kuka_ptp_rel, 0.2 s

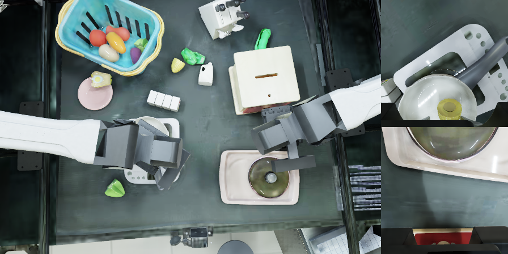R joints 13 89 54 -56 4 -76, -14 -218 61, 7 0 -100, -4 100 0, 23. L joints -10 108 82 -60 -3 25, -48 134 80, 4 -9 -100, -78 62 -8, 47. Camera -114 4 721, 13 -1 -99, -11 -99 -1

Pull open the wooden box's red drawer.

R: PTP_REL {A1 0.00, A2 0.08, A3 -0.17, A4 0.09, A5 -0.04, A6 0.02}
R: GRIP(19.0)
L: PTP_REL {A1 -0.12, A2 -0.93, A3 2.91, A4 -3.84, A5 0.00, A6 -0.13}
L: GRIP(46.4)
